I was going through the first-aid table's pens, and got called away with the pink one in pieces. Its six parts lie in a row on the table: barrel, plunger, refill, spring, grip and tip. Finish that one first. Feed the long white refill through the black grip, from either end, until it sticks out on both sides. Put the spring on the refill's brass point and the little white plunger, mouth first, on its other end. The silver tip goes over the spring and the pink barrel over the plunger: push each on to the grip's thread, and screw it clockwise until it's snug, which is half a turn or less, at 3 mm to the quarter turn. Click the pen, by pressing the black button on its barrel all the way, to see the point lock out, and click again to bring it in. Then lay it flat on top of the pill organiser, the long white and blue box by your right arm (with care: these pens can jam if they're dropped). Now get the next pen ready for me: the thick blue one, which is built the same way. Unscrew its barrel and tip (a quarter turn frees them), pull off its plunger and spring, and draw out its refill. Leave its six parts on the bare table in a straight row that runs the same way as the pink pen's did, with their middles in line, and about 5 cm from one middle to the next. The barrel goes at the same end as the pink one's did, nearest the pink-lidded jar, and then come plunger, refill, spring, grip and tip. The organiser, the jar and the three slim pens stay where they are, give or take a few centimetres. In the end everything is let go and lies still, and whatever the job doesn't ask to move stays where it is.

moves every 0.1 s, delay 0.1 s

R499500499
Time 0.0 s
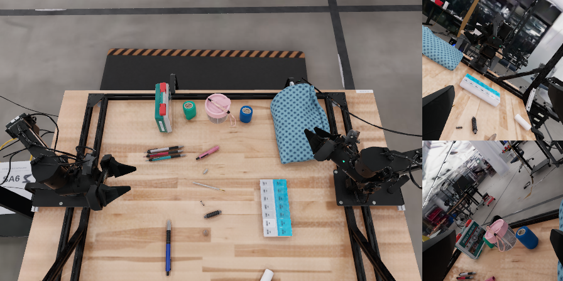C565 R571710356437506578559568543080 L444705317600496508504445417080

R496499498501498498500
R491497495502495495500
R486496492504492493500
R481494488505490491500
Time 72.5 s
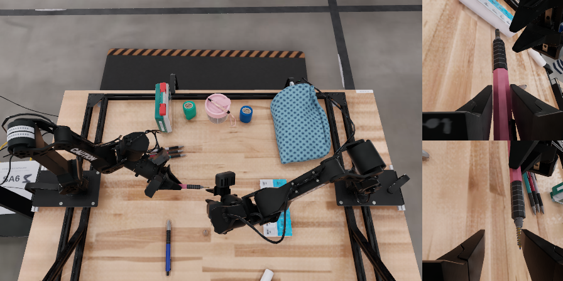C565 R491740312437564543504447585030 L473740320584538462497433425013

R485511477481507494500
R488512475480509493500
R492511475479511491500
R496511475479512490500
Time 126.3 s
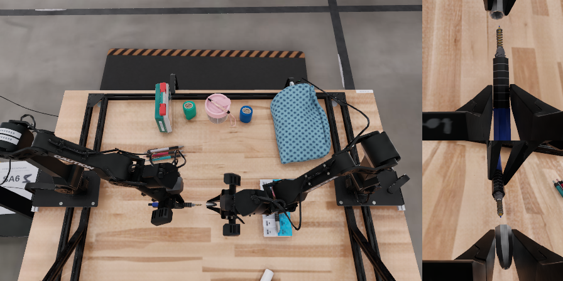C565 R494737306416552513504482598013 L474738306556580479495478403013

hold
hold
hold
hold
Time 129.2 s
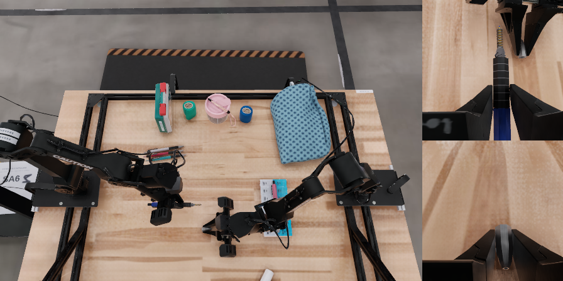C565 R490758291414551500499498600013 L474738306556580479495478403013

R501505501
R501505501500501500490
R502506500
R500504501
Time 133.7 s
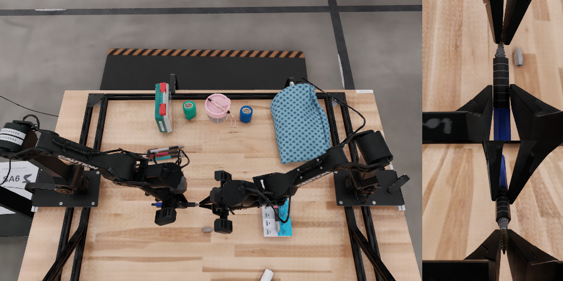C565 R488737306418557503502498600005 L477738306556580479496478403013

R503500500 L498499500
R504500500 L497500500
R504499500 L496501500
R503500500 L497500500
R503500501 L498499500
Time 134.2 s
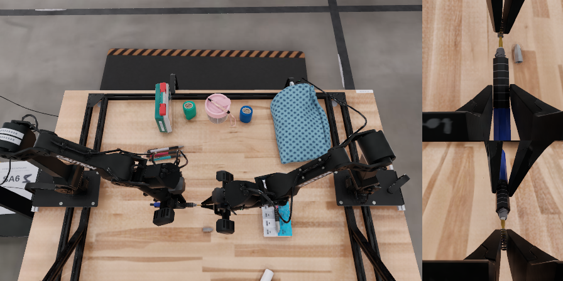C565 R489737305418557502502498600005 L475738306556580479495478403013

R502499500 L498500500
R502499500 L498500501
R502500500 L498500501
R503500500 L498500500
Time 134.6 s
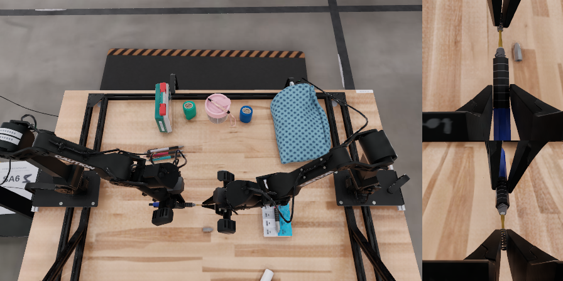C565 R490737306418557502502498600005 L475738306556580479495478403013

R503499501 L498500500
R503499500 L498500500
R503499500 L497501501
R502499500 L497500501
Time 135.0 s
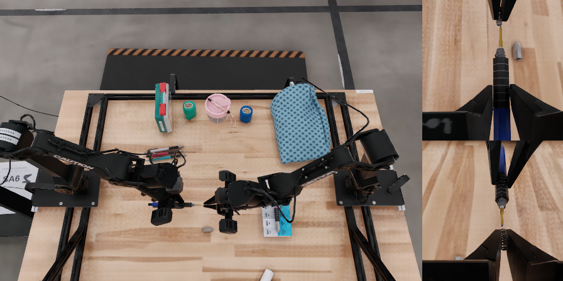C565 R491737306418557502502498600005 L474738306556580479495478403013

R502499500 L498500500
R503500500 L498500500
hold
hold
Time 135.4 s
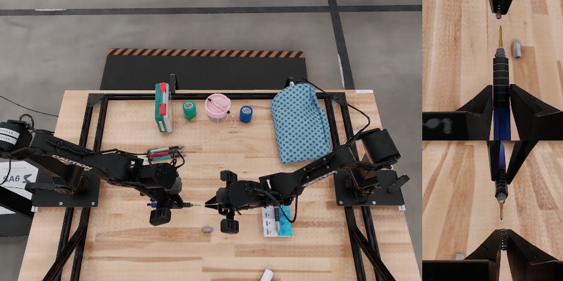C565 R492737305418557502502498600005 L473738306556580479495478403013

hold
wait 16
R498505503
R495517507500499501497
R493532514500499502497
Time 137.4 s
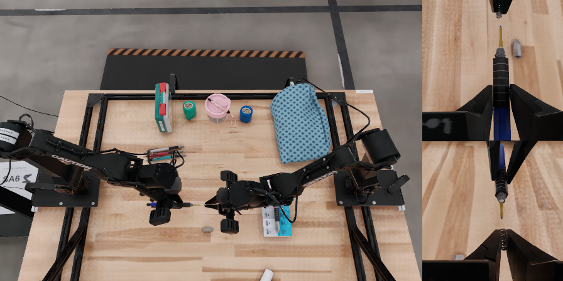C565 R491739307417556503502498600005 L473738306556580479495478403013

R496542519500499503497
R499543521500498503497
R502536519500498503497
R502522513
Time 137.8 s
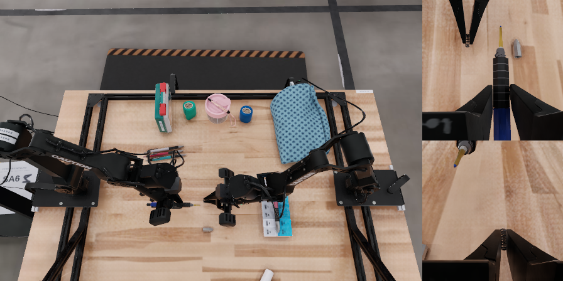C565 R491755315415552500500499600005 L473738306556580479495478403013

R501509504
R501502500
hold
hold
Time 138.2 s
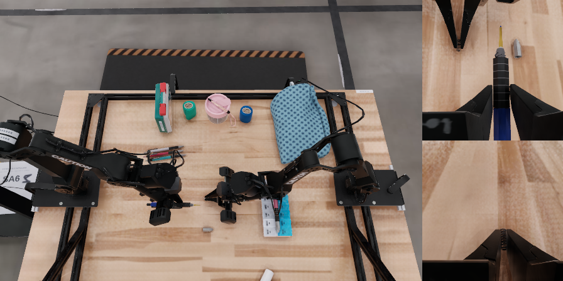C565 R491757316414552500500499600005 L473738306556580479495478403013

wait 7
R500504500
R500508501
R501510502
R500506500
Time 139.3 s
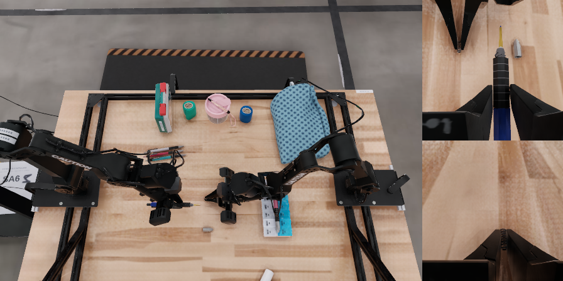C565 R491759316414552500500499600005 L473738306556580479495478403013

R500505501
R500502501501501501523
R499500501501501501523
R500500500500500500517
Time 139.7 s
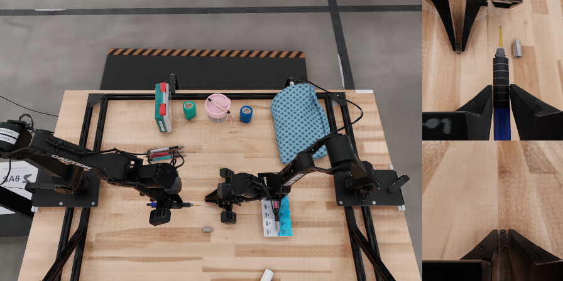C565 R491760316414551501500498600023 L473738306556580479495478403013

hold
hold
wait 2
R502494500
R504489500
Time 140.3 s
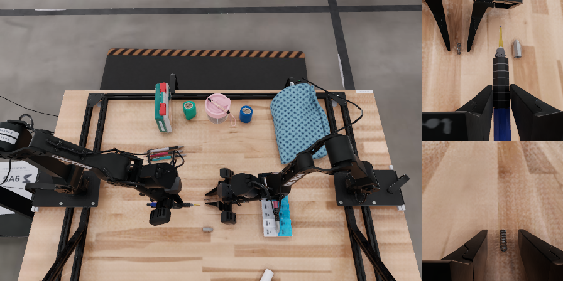C565 R492760316414551501500498600025 L473738306556580479495478403013

R506487500
R505486501
R503489501
R502496500
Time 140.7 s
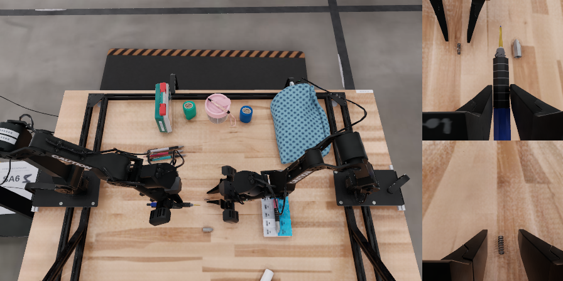C565 R493754316414551501500498600025 L473738306556580479495478403013

hold
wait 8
R500499499498500500500
R498496498492501501500
R497492495485501502500
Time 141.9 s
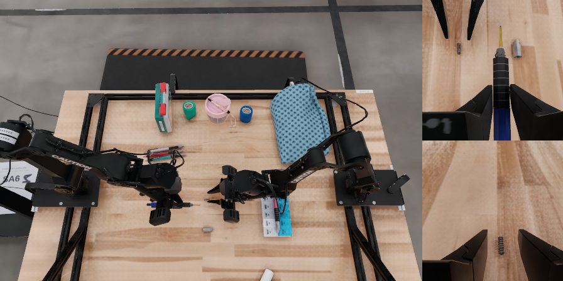C565 R493754316414551499500501600025 L473738306556580479495478403013

R496488491478501502500
R496485488473501502500
R496482487469501501500
R497480487467500500500
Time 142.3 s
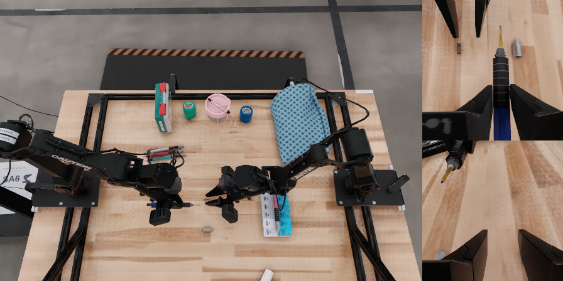C565 R492748312413546485503536593025 L473738306556580479495478403013

R498478487467500499500
R499479488469499498500
R500480489472499497500
R502483490476498497500
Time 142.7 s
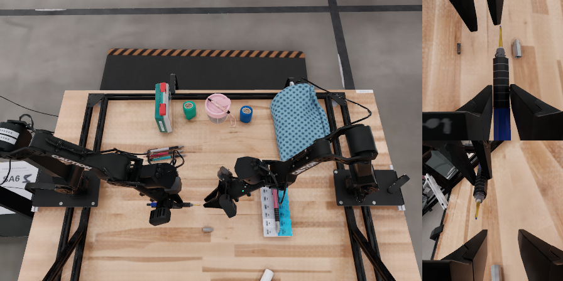C565 R491740307414539467506572569025 L473738306556580479495478403013

R502487493482498498500
R501492496489499498500
R501497498495499499500
hold
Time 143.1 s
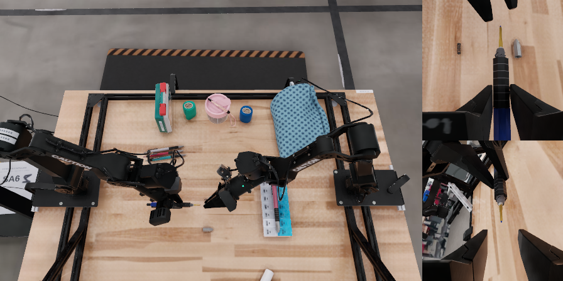C565 R491736305415535461508583555025 L473738306556580479495478403013

hold
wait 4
R498500501 L502500500
R496501500 L504500500
R492500500 L507500500
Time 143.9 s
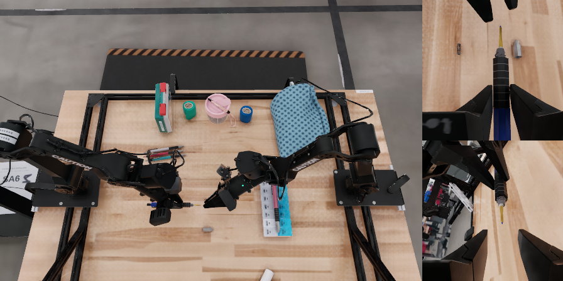C565 R491737305415534460508583555025 L474738306556580479495478403013

R489500500 L510499500
R488501501 L513498500
R487500500 L514499500
R487500500 L513500500
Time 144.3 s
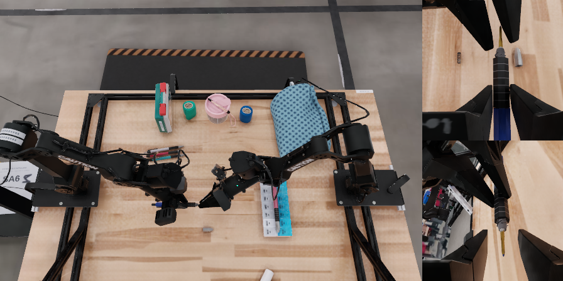C565 R486737306415534460508583555025 L478738306556580480496478403013

R493501499 L507500500
R497500500500500500475 L502500499
R499500500500500500475
R500499500500500500486
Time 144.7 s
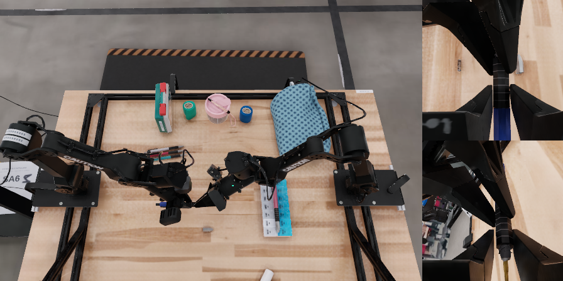C565 R484737306415534460508583555013 L480738306556580480496478403013

R500499499500500500488
R500499500500500500488
R500498500500500501488
R500500500 L500500500500500500514
L501500500500500500514
L500500500500500500512
